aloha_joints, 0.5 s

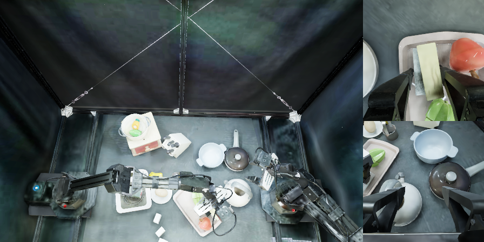R joints -57 -64 72 35 47 -46, 99 -297 137, 26 66 -70, 91 -42 -6, 59. L joints 1 52 -42 -20 66 56, -54 -151 37, -31 -26 -91, -64 77 0, 35. Camera -222 1 1247, 44 0 -90, 2 -100 2
[0.022, 0.906, -0.736, -0.350, 1.143, 0.978, 0.59, -1.001, -1.117, 1.264, 0.608, 0.818, -0.811, 1.00]

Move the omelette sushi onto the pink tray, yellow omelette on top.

[0.021, 0.906, -0.728, -0.349, 1.141, 0.976, 0.00, -1.001, -1.117, 1.264, 0.608, 0.818, -0.811, 1.00]
